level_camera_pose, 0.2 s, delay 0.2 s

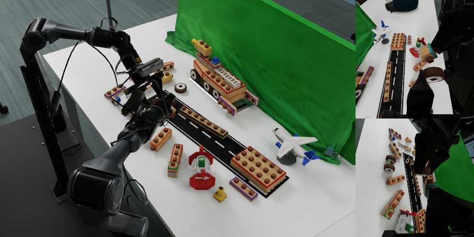R -43 763 883, 20 51 84, 59 -75 32, 13. L -73 780 942, 49 69 -53, -77 5 -63, 50. Camera 994, 0 67 74, 100 0 0
R489691471520551584559425532013 L482695486549569447423505437050

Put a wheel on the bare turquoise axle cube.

R489691471520551584559426532000 L483691486552567447424509436009
